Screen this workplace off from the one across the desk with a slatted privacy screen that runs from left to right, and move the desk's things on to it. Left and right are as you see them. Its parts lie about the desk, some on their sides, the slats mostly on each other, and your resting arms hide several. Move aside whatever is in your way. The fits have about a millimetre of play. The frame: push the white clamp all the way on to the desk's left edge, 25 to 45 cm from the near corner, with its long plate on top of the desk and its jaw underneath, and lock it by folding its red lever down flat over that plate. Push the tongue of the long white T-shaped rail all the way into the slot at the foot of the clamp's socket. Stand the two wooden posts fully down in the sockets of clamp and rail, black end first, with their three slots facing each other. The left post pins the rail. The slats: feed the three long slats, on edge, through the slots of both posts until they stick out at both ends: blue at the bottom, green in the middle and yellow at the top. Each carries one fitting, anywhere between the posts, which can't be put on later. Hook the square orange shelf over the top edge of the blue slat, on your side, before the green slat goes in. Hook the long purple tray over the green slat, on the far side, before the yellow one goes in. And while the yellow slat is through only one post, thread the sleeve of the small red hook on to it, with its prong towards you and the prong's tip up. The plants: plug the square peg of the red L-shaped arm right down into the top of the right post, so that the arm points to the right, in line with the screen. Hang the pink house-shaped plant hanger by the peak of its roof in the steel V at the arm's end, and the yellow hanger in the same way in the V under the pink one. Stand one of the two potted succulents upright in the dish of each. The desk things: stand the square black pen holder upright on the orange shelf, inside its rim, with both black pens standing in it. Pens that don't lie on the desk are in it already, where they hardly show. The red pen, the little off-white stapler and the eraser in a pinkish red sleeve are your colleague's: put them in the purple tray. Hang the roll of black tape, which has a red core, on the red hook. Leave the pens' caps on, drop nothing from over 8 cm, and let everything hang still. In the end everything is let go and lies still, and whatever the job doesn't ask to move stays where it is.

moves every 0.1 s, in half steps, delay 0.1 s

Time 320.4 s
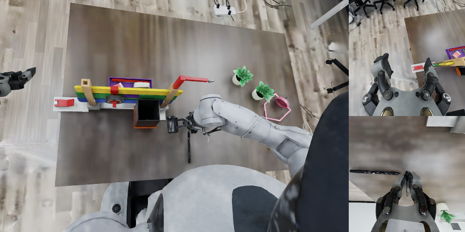C569 R573708295500600499489501599008e647640267 L428653319510557581599499488086e427600189

R505486508
hold
hold
hold
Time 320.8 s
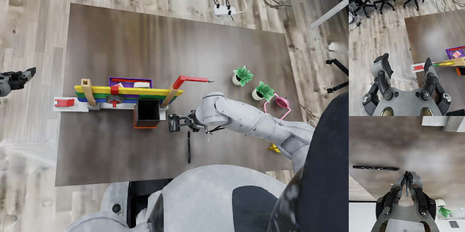C569 R573706295499600500490500599008e650637269 L428653319510557581599499488086e427600189

R480462501501504514492
R458428503502506530492
R447414510505506538492
R447422510505506538492e521502483
R446426508505506538492e517506481
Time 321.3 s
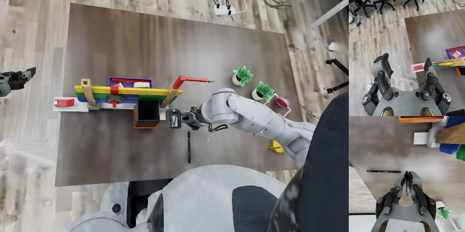C569 R564692296477597503494496600008e653635268 L428653319510557581599499488086e427600189

R446430502503504538492
R448432504503504538492
R448434506505506538492
R448434506503506538492
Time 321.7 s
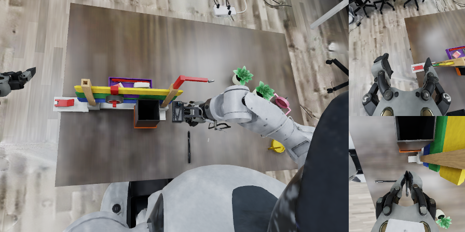C569 R552677297451587506499492600008e656636265 L428653319510557581599499488086e427600189

R448436504503506538492
R448436504503506538492
R448438502504506536492
R448438506504506536492e488532479
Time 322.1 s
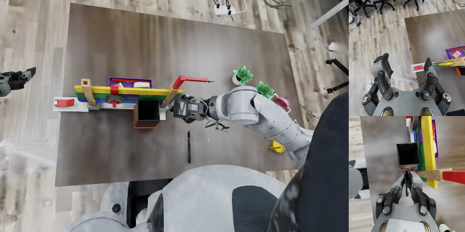C569 R541664298430571511505490599008e656639262 L428653319510557581599499488086e427600189

R446438502503504538492e482540477
R442440500501504540492
R444440500503504538492
R444442502503506538492
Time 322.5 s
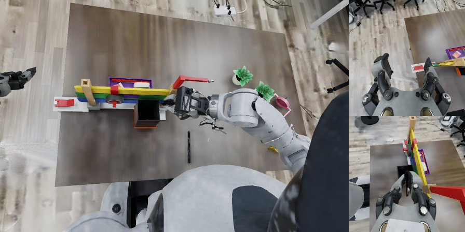C569 R529650300413546516513490599008e652646258 L428653319510557581599499488086e427600189

R444442500503504538492
R446448500501504538492e458546475
R446450504501506538492e452548471
R462476499500504526492
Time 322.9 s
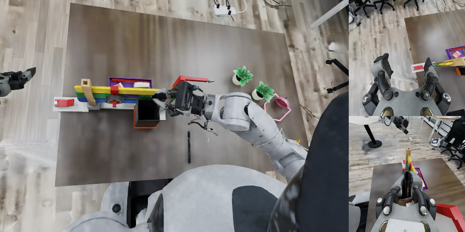C569 R520640300405523520518491598008e648651255 L428653319510557581599499488086e427600189

R480502497499500512492
R490514499498500506492
R490514501500500506492
R490514499500500506492
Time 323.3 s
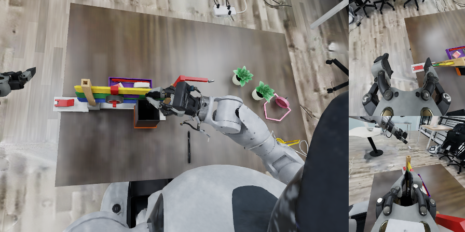C569 R517640300403517520519492598008e644655252 L428653319510557581599499488086e427600189

R494510498
R496504498
hold
hold
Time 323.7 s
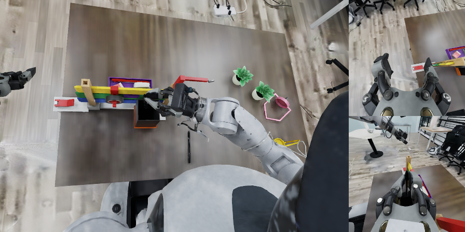C569 R516642300403515520519492598008e644656250 L428653319510557581599499488086e427600189

hold
R498520500
R500540502
R500560500498500500492
R502564500
R502570500
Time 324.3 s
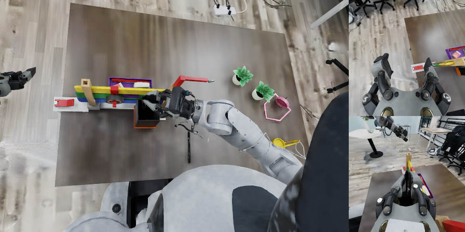C569 R516651300403514520519492598008e644657248 L428653319510557581599499488086e427600189

R502570500e492518470
R502566500e488518469
R500552500
R500540502
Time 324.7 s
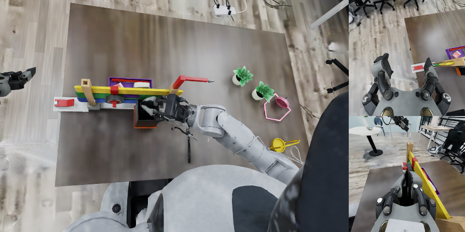C569 R516664301403515520519492598008e643659244 L428653319510557581599499488086e427600189

R500534500
R500530498
R500524498
R500520498
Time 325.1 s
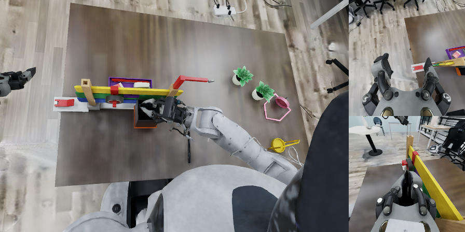C569 R516669301403515520519492598008e642660243 L428653319510557581599499488086e427600189

R500516498
R500516498
R500514498
R500516500e491508491
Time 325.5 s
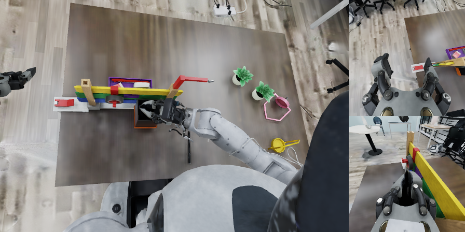C569 R516672300403515520519492598008e642660242 L428653319510557581599499488086e427600189

R498510500e491506491
hold
hold
hold
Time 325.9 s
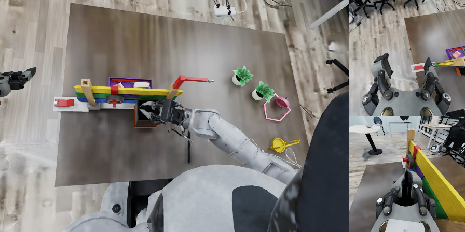C569 R516673300403515520519492598009e641661241 L428653319510557581599499488086e427600189

hold
R502500500500500500514
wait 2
R500500500502498500492
R500500500502498500490
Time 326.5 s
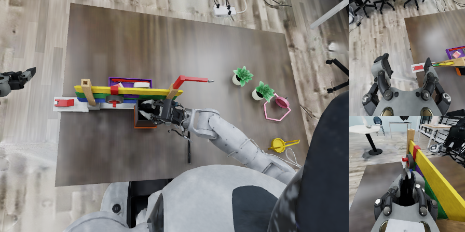C569 R516673300403515520519492598018e641661241 L428653319510557581599499488086e427600189

R502502502500500500493
hold
hold
hold
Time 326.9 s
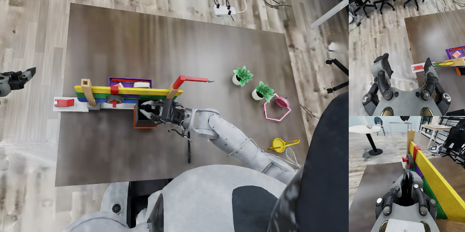C569 R516673300403514520519492598011e641661241 L428653319510557581599499488086e427600189

hold
R500502500500500500512
R500500500500500500512
R500500500500500500508
hold
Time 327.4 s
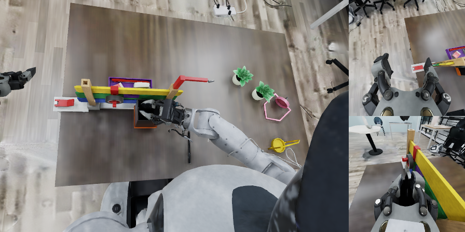C569 R516673300403514520519492598023e642661241 L428653319510557581599499488086e427600189

hold
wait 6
R522498494
R545494489
R565492489
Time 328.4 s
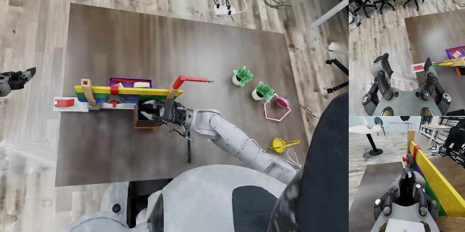C569 R522672299403514519518492598023e646659239 L428653319510557581599499488086e427600189

R573492489
R560494492500502500500e542486465
R560494500494506500500e535488461
R567492507490512503500
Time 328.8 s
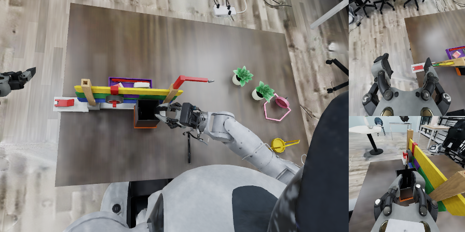C569 R534670298403513522521495598023e655655233 L428653319510557581599499488086e427600189

R575494513490514503500
R551498508494508500500
R551500514494510500517
R562498520490514505517
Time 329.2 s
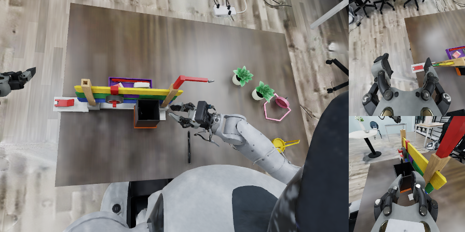C569 R544669300405513527528500596029e662652228 L428653319510557581599499488086e427600189

R574502523488518503510e527480460
R551504516492512501500e516490469
R549502515490512503500
R562500522488516505500
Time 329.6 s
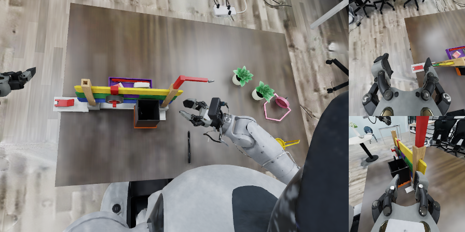C569 R558669305408513537539510592039e667647223 L428653319510557581599499488086e427600189

R574502525488520503500
R551504516492514501500
R551502514494512500500e514484477
R562498520492516503500e516480473
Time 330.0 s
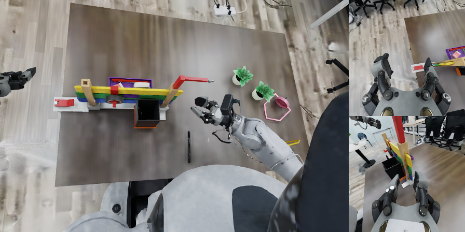C569 R568669309412514545547515587039e671643219 L428653319510557581599499488086e427600189

R572500523490520503500
R551502514492514501500
R551502512492512501500
R561498518492516503500
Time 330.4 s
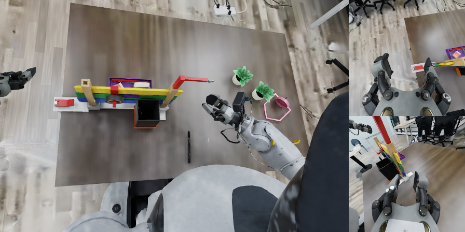C569 R582669313418515555557523579039e675637215 L428653319510557581599499488086e427600189

R572500521492520501500
R549502513494512498500e509482481
R551500512494512498500e507484479
R563496518492518503500
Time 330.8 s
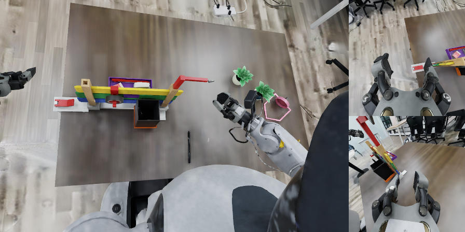C569 R592669316424518562564526572039e678632212 L428653319510557581599499488086e427600189

R571496519490520501500
R549498511494514498500
R549498511496512498500
R561494516492516501500
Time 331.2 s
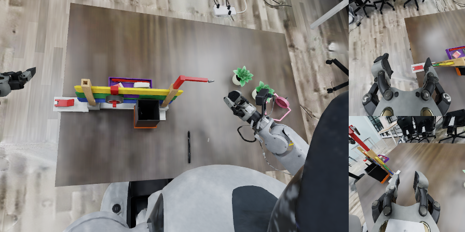C569 R603668319431520570572530563039e680627209 L428653319510557581599499488086e427600189

R573494519492520499500
R551498510494514498500
R551496510494514498500
R563490516494518498500
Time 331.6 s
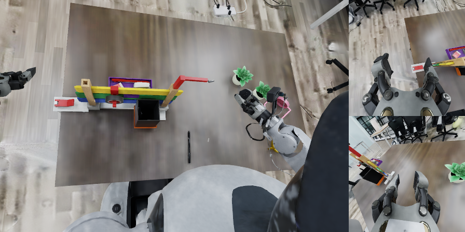C569 R617666323441525577580533551039e681624205 L428653319510557581599499488086e427600189

R571486517494522498500
R551492510494516498500
R549488513494516498500
R561484518494520496500
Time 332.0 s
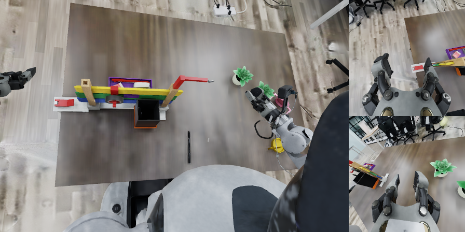C569 R627665326450529582585533540039e681623202 L428653319510557581599499488086e427600189

R570478519494522496500
R549486513496516498500
R547482515494518496500e504490498
R556478520490524495500e506486504
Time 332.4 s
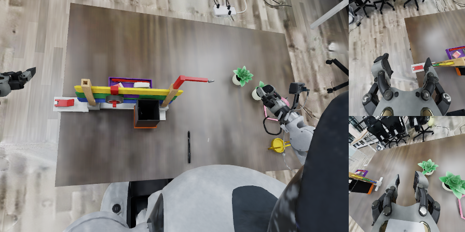C569 R641661330466535587592533523039e681622200 L428653319510557581599499488086e427600189

R552472522491522493500
R536474524487524491500
R526474530483528489500
R476486526479522487500
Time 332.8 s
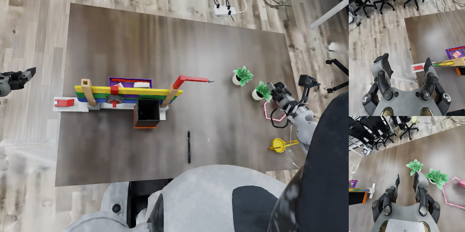C569 R650658334484546588596529502039e683619205 L428653319510557581599499488086e427600189

R437506516475518486500
R442506506485504491500
R448508498489498493500
R447526488486502495500
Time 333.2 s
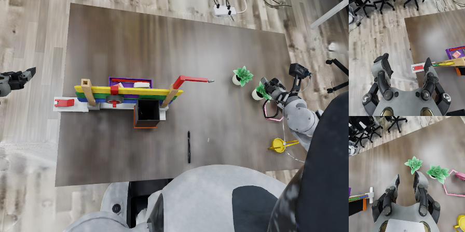C569 R639661335496559581597523488039e686605224 L428653319510557581599499488086e427600189

R431530483483498491500
R455518489487498491500
R457524481487496487500
R444534474485496493500e475466574
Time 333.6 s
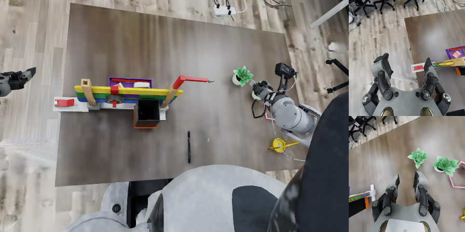C569 R631665333499565576597518485039e685591238 L428653319510557581599499488086e427600189

R434540469482496495500e469478576
R454530477488496495500
R452528475488494495500
R449532465486498497500
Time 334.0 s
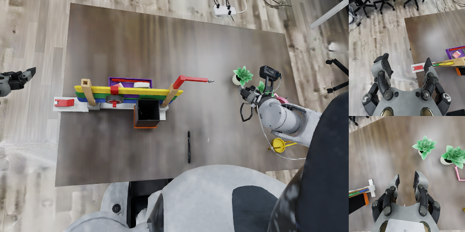C569 R621671328500573568598514485039e680587251 L428653319510557581599499488086e427600189

R439534462486496497500
R454526471488494497500e464480553
R456526471488494497500e460474553
R454526467488494495500
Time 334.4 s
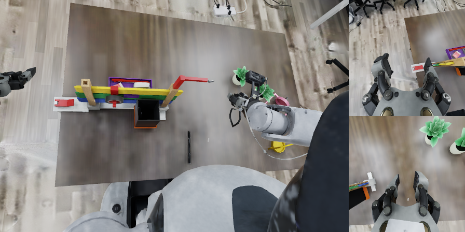C569 R610678320501580560598510486039e672586262 L428653319510557581599499488086e427600189

R445532458486494497500
R460524469490496499500
R460524467490494499500e453484543
R455528459488494497500e439478550
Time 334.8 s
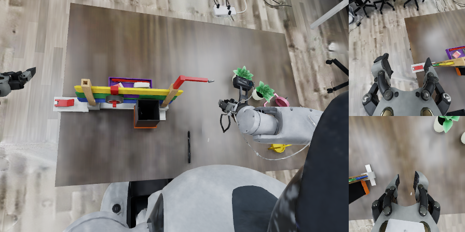C569 R602684313500585553599508487039e664585271 L428653319510557581599499488086e427600189

R453530455487492493500
R464522466490494497500
R463524464490494499500e448488534
R459528459488494497500e435484539
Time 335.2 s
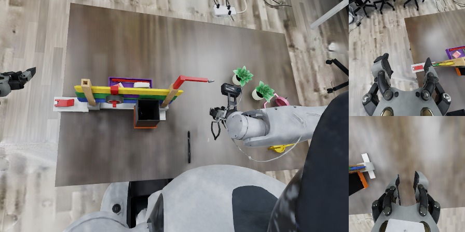C569 R595688306500589546599506489039e656584278 L428653319510557581599499488086e427600189

R455528453486490495500
R466520466490492499500
R467522464490494499500e446494524
R463530452486494497500e432494527
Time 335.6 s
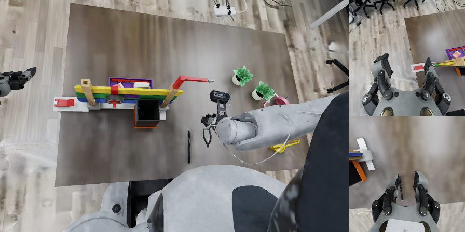C569 R588693297500592538600503493039e645584283 L428653319510557581599499488086e427600189

R460530451488490497500
R469524462490492499500
R476526474492494499500e455504513
R481528479494496498500e455504513
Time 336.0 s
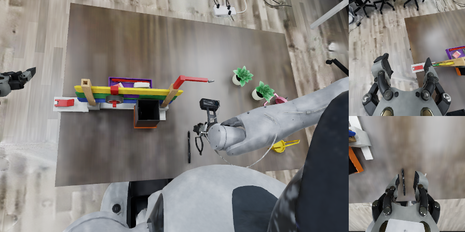C569 R581699289499595531600501498039e635585288 L428653319510557581599499488086e427600189

R487526481494496498500
R489522483494498498500
R489518487
R489514489496498500500e474500506
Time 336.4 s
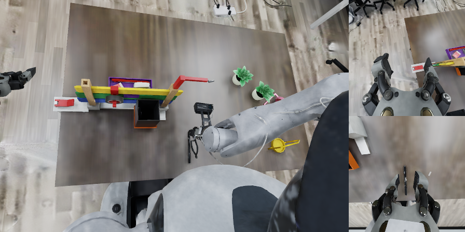C569 R578704286500596528600500500039e629586289 L428653319510557581599499488086e427600189

R491512491e476496504
R496510494
R496510494498498498500
R493512492
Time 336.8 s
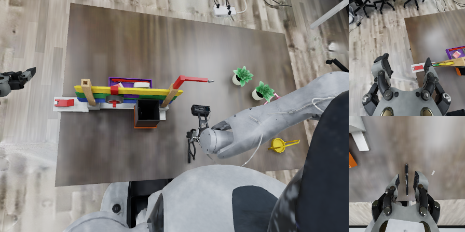C569 R577705285500597526600500501039e626587290 L428653319510557581599499488086e427600189

R496508494
R496504496
R498500500
hold
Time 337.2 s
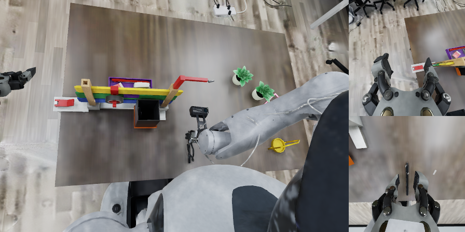C569 R577707284500597526600500501039e625590290 L428653319510557581599499488086e427600189

hold
R498520506
R499540512
R503546508
R503542508
R502528504
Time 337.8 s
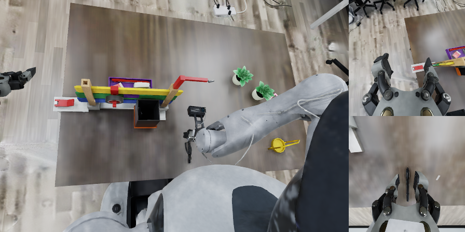C569 R577715287500597526600500501039e623593291 L428653319510557581599499488086e427600189

R502514502
R500506498498500500461
R500502500500500500461
R500502500500500500474
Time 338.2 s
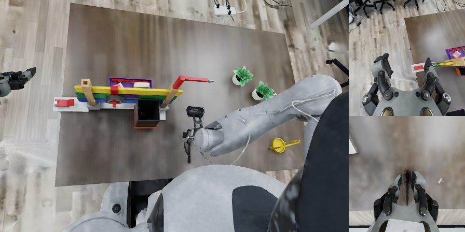C569 R577716287500597526600500501008e623595291 L428653319510557581599499488086e427600189

R500502500500500500492
R500502500500500500492
R500500498500500500492
R500486498
R500472500
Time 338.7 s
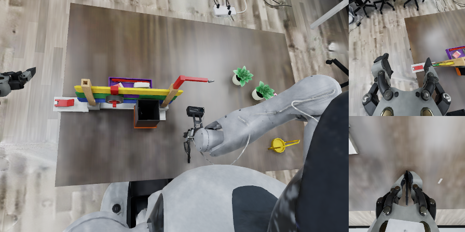C569 R577715286500597525600500501008e623593291 L428653319510557581599499488086e427600189

R500452502
R500440502
R498460504
R498484504
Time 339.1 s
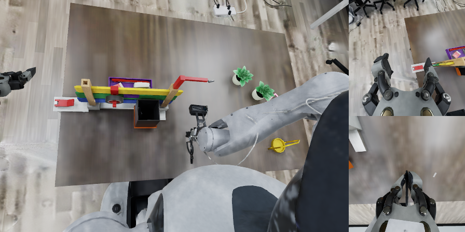C569 R577706287500597526600500501008e625588290 L428653319510557581599499488086e427600189

hold
hold
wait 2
R482478507511490507492
R465456514523480512492
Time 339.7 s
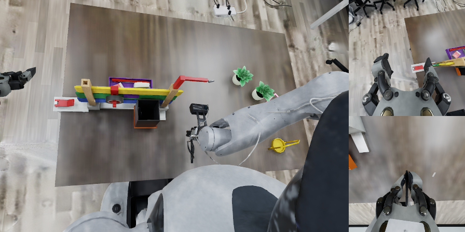C569 R575703288496595531600503506008e626585290 L428653319510557581599499488086e427600189

R459444517529478516492
R457444515529478516492
R459446513527478514492
R457446513527476514492
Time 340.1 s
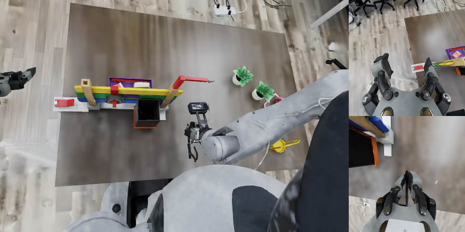C569 R566692291479585548597511523008e625581289 L428653319510557581599499488086e427600189

R457444513529476514492
R461446513529478514492
R461446513527478514492e504494498
R461446513527478514492e506494498
